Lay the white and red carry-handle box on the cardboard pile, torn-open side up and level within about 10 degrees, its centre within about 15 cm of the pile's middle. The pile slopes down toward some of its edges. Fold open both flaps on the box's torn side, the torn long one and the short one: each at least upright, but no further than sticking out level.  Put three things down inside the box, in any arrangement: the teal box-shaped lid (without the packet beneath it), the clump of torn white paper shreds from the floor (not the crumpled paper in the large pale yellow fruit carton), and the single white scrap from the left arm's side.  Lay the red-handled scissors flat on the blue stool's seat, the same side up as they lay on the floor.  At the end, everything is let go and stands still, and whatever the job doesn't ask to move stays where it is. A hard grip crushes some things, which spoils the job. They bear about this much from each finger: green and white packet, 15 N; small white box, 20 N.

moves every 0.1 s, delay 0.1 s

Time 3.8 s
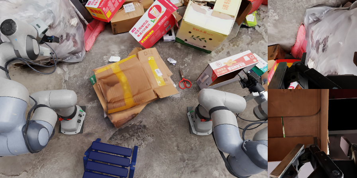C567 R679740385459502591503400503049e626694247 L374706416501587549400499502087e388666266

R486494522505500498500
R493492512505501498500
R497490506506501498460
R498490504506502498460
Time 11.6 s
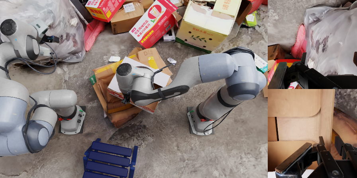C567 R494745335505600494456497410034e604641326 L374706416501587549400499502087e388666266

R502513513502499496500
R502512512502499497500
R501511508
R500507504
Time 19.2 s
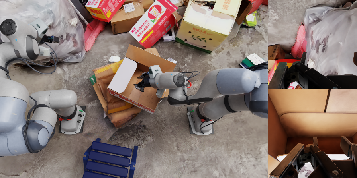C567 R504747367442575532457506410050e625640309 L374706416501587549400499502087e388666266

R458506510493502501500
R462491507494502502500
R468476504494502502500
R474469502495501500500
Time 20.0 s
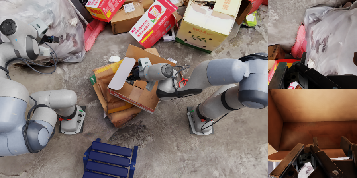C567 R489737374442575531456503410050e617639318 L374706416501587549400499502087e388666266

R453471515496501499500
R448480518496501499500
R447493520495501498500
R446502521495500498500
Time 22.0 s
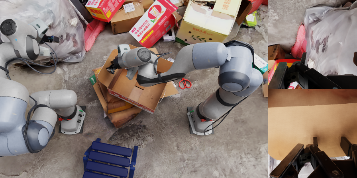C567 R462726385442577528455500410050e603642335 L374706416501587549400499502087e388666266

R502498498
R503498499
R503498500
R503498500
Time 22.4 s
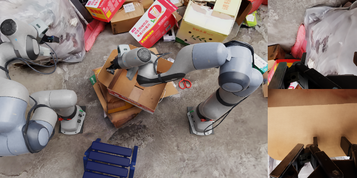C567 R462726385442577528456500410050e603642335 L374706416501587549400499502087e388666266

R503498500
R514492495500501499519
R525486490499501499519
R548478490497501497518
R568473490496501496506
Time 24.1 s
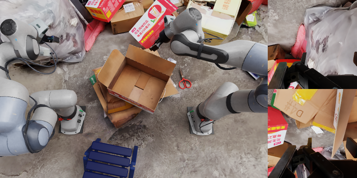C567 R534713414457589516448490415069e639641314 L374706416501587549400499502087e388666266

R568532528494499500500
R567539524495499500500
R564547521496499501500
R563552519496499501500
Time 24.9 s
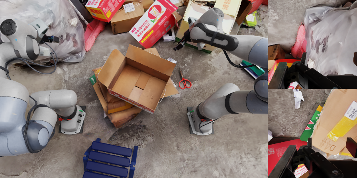C567 R577737428461592506446483418069e642641318 L374706416501587549400499502087e388666266

R544575525498500500500
R538580524498501499500
R517581520498501498500
R498580516498500497500
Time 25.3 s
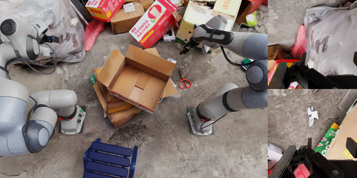C567 R591757432460592503445479419069e636640328 L374706416501587549400499502087e388666266

R487567513499500496500
R485555512500500496500
R491534513
R497518513
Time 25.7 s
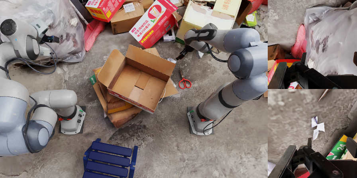C567 R588775432463593500444478420069e624641341 L374706416501587549400499502087e388666266

R500508512
R500503511503500501500
R500502509503500502500
R501503507
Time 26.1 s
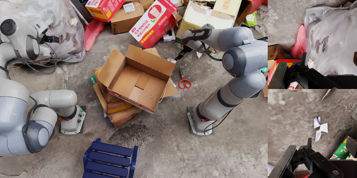C567 R588778434464593500444478420069e620641345 L374706416501587549400499502087e388666266

R502505505
R503505503
R502504502
hold
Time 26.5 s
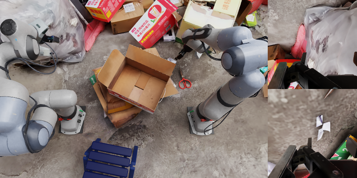C567 R588779435463593502444479419069e619642345 L374706416501587549400499502087e388666266

hold
hold
R499498499
R500498499
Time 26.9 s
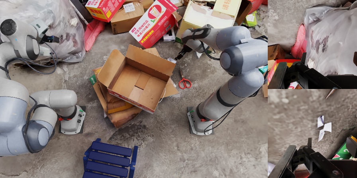C567 R588779436463593502444480419069e618642346 L374706416501587549400499502087e388666266

R500498499
R500498499
R499498499
R499498499
R499498499
R495508498
R492517498500501500500
R487531498500502500500
R486545498499502498500
R488550498499502496500
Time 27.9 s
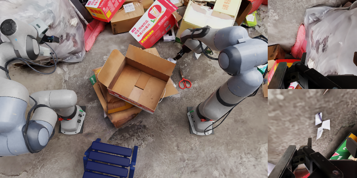C567 R585781436460592503444478420069e616643348 L374706416501587549400499502087e388666266

R490550500499501495500
R492541504499501496500
R494532506
R498521507
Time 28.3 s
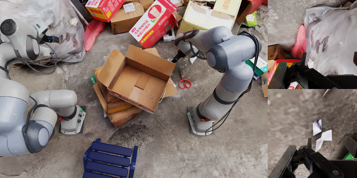C567 R580794434462593502442478422069e607647355 L374706416501587549400499502087e388666266

R501512506
R503507505501500499460
R503504504501500499460
R502504503501500499460
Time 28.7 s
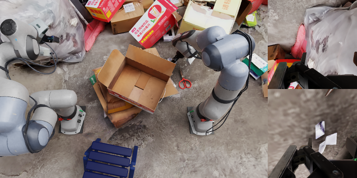C567 R580797435463593502441478422060e603649358 L374706416501587549400499502087e388666266

R502505502501500499460
R501505501500499499462
R501505501500499499464
R501504501500500499464
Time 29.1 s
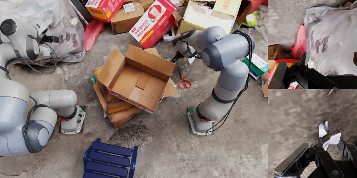C567 R580797435463593503442479422036e603649358 L374706416501587549400499502087e388666266

R501504501500500499464
R502504501
R502504501
R502504501
R502504501
R501503501
R502503501
R502502501
hold
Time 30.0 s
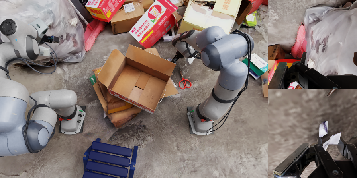C567 R580798435463593503442479421035e603650359 L374706416501587549400499502087e388666266

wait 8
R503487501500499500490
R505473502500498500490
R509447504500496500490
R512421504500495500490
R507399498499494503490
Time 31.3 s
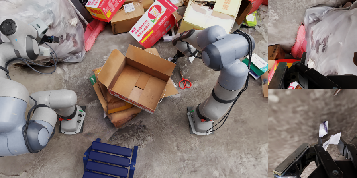C567 R582795438467594502443482420035e605648357 L374706416501587549400499502087e388666266

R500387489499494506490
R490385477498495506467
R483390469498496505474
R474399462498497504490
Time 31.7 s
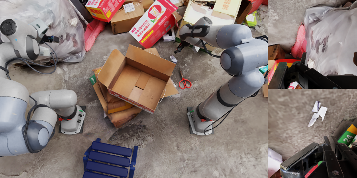C567 R583767442466594501448482416005e620642344 L374706416501587549400499502087e388666266

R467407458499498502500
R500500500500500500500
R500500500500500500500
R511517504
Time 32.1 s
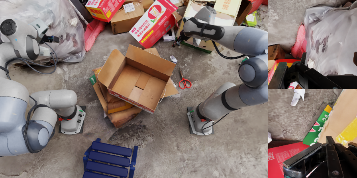C567 R574747437462592501451480415000e631639332 L374706416501587549400499502087e388666266

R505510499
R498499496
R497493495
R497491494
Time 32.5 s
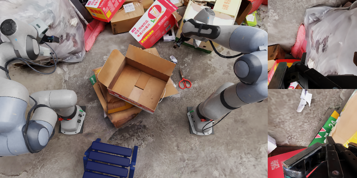C567 R577752439465594500450481416000e628640335 L374706416501587549400499502087e388666266

R497492494
R498493493
R499494493
R500495493
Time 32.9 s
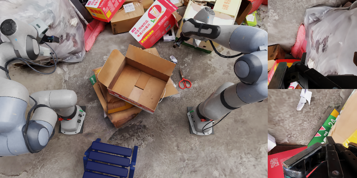C567 R576751439464593500450481415000e629640335 L374706416501587549400499502087e388666266

R501497494
R501499495
R501501496
R501503497
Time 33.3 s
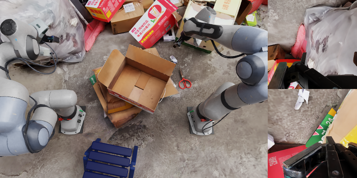C567 R576749438463593500451480415000e630639334 L374706416501587549400499502087e388666266

R501503499
hold
hold
R500500502
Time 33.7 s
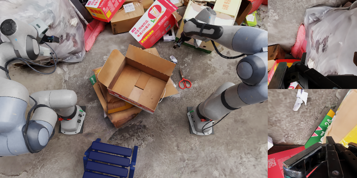C567 R576750437462593499451479415000e630639334 L374706416501587549400499502087e388666266

R500500502
R504510503500504495540
R507521504499508491540
R513542506498514483540
R519560508496519477540
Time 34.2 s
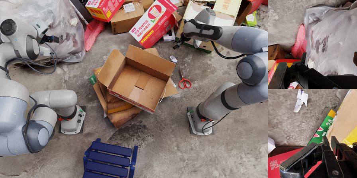C567 R576752437465594500446480419019e629640334 L374706416501587549400499502087e388666266

R522570510495521473540
R523574513495521472528
R521563514496517476516
R518551515497513481500
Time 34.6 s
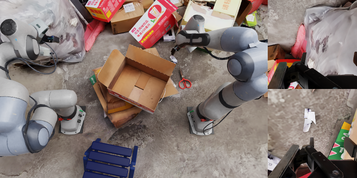C567 R581768437486599501426490434064e622640340 L374706416501587549400499502087e388666266

R513532515498507487500
R510517514499503491500
R507508512500500494500
R506505510500499496500
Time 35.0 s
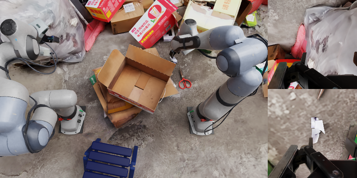C567 R583777438496600499419496441065e614643347 L374706416501587549400499502087e388666266

R506505508500499496500
R506505507500499496500
R506506506499499496500
R504506505
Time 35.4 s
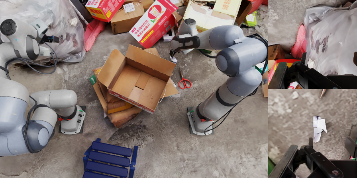C567 R584777439498600500420498441065e614643348 L374706416501587549400499502087e388666266

R503505503
R501502501
hold
R500498498
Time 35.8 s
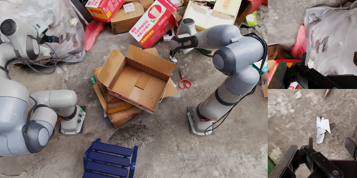C567 R585779441500600499420500440065e612644350 L374706416501587549400499502087e388666266

R500497498
R500498498
R500498498
R500498498
R500498498
R500498498
R500498498
R500508498
R499518497500501501500
R499533496
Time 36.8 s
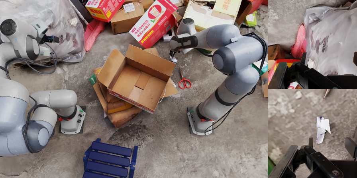C567 R585779440501600498420500440065e611644350 L374706416501587549400499502087e388666266

R498547497501502501500
R497553499
R497554501
R498546503
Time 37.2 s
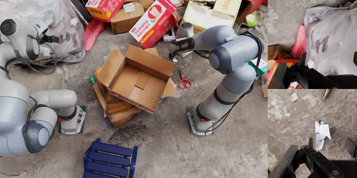C567 R585788438501600499419500442065e608646353 L374706416501587549400499502087e388666266

R499537504
R499524505
R498515506
R498509507501501502460
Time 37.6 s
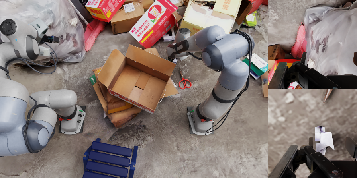C567 R585797438502600498419500442065e603649358 L374706416501587549400499502087e388666266

R497508507501501502460
R497508506501500502460
R498509505501500502460
R498509505501500502466
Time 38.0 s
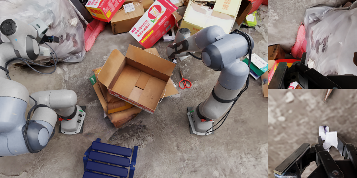C567 R585797438501600498419500442032e603650359 L374706416501587549400499502087e388666266

R498510505501500502469
R498509505501500502469
R498509505501500502469
R498509505
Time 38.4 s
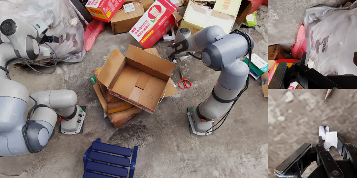C567 R585797438500600498418499442031e603650359 L374706416501587549400499502087e388666266

R498509505
R498508504
R498508504
R498508504
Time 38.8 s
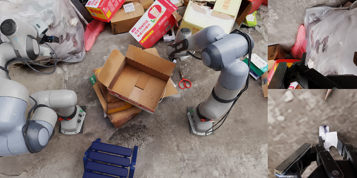C567 R585797438499600498418498442031e603650359 L374706416501587549400499502087e388666266

R499508504
R499508504
R499508504
R499508504
R499508504
R499508504
R499506502501500499529
R498504500501500499529
R499505500501500499529
R499505500500500499522
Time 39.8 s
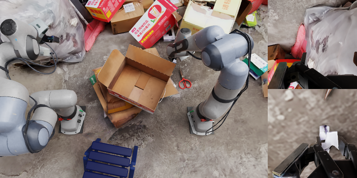C567 R584797439499600499419499442044e603650359 L374706416501587549400499502087e388666266

R496505498500500499510
R493505498
R493505498
R494505499
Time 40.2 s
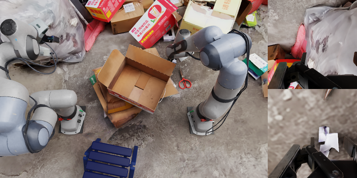C567 R584799438500600499419499441060e602651360 L374706416501587549400499502087e388666266

R496503500
R498501500
R498500501
R498499500
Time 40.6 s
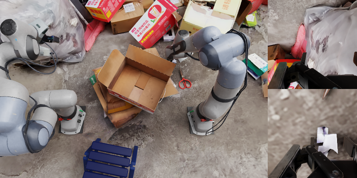C567 R583801438500600499419500441060e601651361 L374706416501587549400499502087e388666266

R498499500
hold
hold
hold
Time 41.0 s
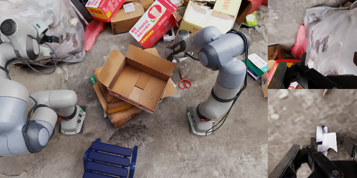C567 R582801438500600499419499441060e601651361 L374706416501587549400499502087e388666266

hold
hold
hold
hold
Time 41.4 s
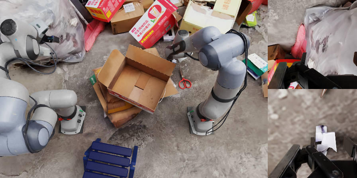C567 R582800438500600499419500442060e601651361 L374706416501587549400499502087e388666266

hold
hold
hold
R500500499500500500460
R500500499500500500460
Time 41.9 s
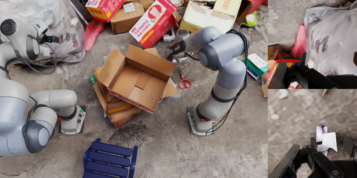C567 R583800438500600499419500442059e601651361 L374706416501587549400499502087e388666266

R500500499500500500460
R501500499500500500460
R501500499500500500467
R501500499500500500467
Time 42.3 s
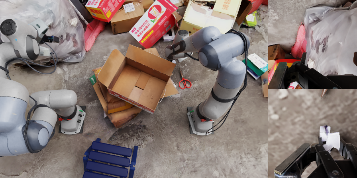C567 R582800438500600499419500442033e601651361 L374706416501587549400499502087e388666266

R501485499500500500467
R501470499500501500490
R501442499
R500417499500501501490
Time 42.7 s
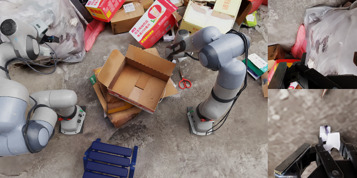C567 R583799438501600499418500443032e602650359 L374706416501587549400499502087e388666266

R499398498500501501490
R501390496500502502490
R499390492501502502490
R497394490501503501490
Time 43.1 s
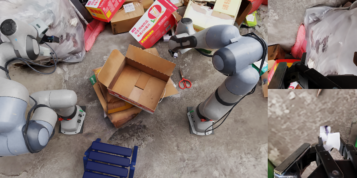C567 R581774440500600498416499445032e613643347 L374706416501587549400499502087e388666266

R490400484502504500490
R483404480502505498490
R472412473502507497490
R464418468502509497490
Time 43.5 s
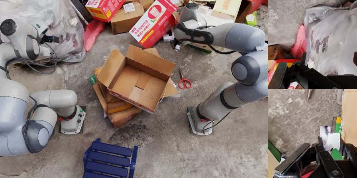C567 R576745435497600497413496450032e626639335 L374706416501587549400499502087e388666266

R457428463503511497490
R453435460503512496490
R450440457503513496490
R449443455503514497490
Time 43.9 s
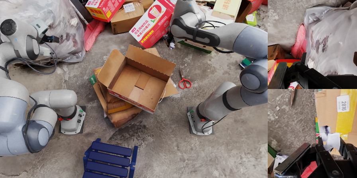C567 R560725423497600496408496461032e629639328 L374706416501587549400499502087e388666266

R447449453503516498490
R445454450503518498490
R442467444502516499490
R440478439501514500490
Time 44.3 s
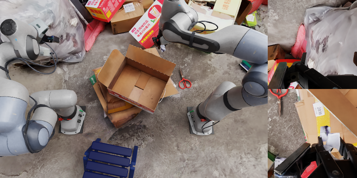C567 R542712408500600498403499476032e628639325 L374706416501587549400499502087e388666266

R441496438500510500490
R443510439500507500490
R444523441500505500490
R443532443501504500490
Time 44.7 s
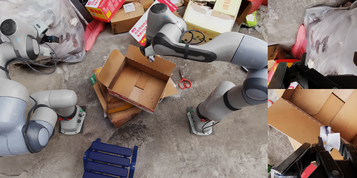C567 R524711388500600499401500486032e625639324 L374706416501587549400499502087e388666266

R443539444501504500490
R444543444500503500490
R448551448500503501490
R452558453500503501490
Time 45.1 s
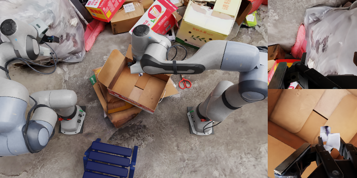C567 R507722369501600499401501489032e617639325 L374706416501587549400499502087e388666266

R465570468500504501490
R477579480500504501490
R489575494501503501490
R496567501501503500490
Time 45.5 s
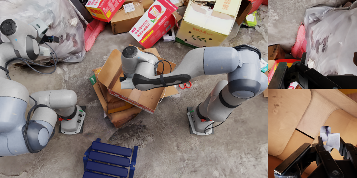C567 R497744357500600498400500493032e607641329 L374706416501587549400499502087e388666266

R499549505
R499535505503501501490
R498518506504500501490
R499506506504499501490
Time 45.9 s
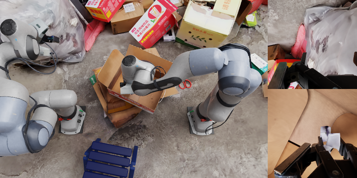C567 R496761356501600496400501496032e600643332 L374706416501587549400499502087e388666266

R499499507504498501490
R499496507504498501490
R499496507504498501490
R499496507504498501490
